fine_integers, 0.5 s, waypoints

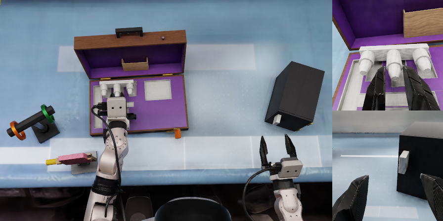R 249 -261 97, 100 6 -8, 6 -100 0, 59. L 387 176 55, 91 10 -41, 8 -99 -8, 20. Camera 98 33 940, 27 0 -96, 0 -100 0
24916,-26052,9710,-22807,-614,-21026,5898,38660,17570,5524,-25520,-324,-16403,2009

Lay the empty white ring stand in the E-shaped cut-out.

24927,-26100,9715,-22898,-587,-20975,5981,38809,17134,6244,-25409,-153,-16694,0
